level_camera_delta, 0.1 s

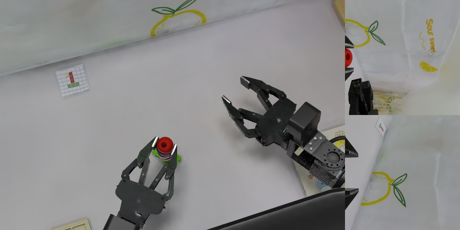R 122 804 202, -70 26 67, 69 0 72, 46. L -15 753 89, 41 3 91, 91 0 -41, 28. Camera 928, 0 98 19, 100 0 0

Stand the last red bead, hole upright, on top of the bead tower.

R500500500500500500501 L500500500501500500519
